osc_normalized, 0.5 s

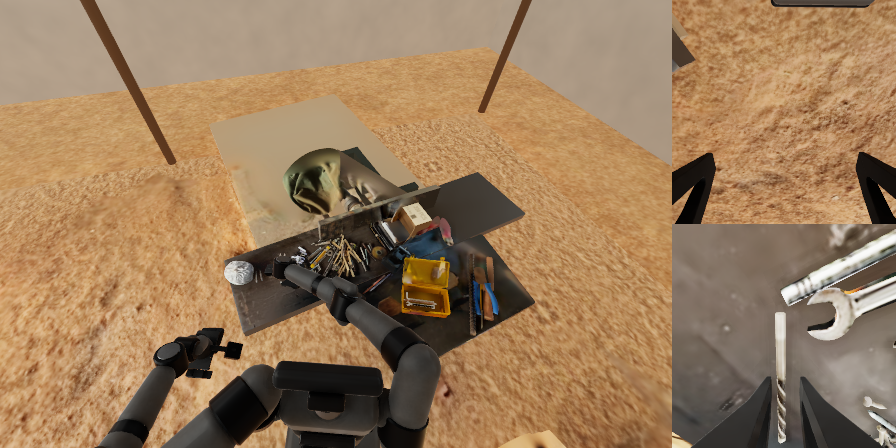R 451 177 12, 1 0 -100, 99 -14 1, 18. L 125 370 140, 1 0 -100, -100 0 -1, 89. Camera -117 -14 1102, 64 3 -77, 6 -100 1

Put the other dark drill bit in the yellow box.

[-0.008, 0.005, 0.011, 0.014, -0.002, -0.007, 1.00, 0.000, 0.000, 0.000, 0.000, 0.000, 0.000, -0.98]
